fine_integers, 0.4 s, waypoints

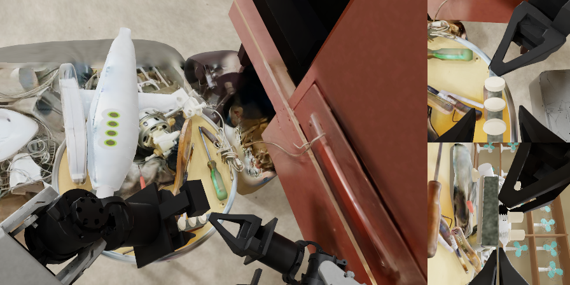R 389 -118 85, 74 68 1, -1 -1 100, 3. L 396 -60 98, -5 -71 -70, -100 6 1, 42. Camera 286 34 600, 41 -34 -85, -37 -91 19
38938,-11784,8545,7580,17237,17410,252,39610,-6014,9755,17010,-17924,6990,4160

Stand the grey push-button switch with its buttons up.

39048,-12044,8545,7592,17207,17386,0,39754,-6721,9155,17121,-17912,7069,1042
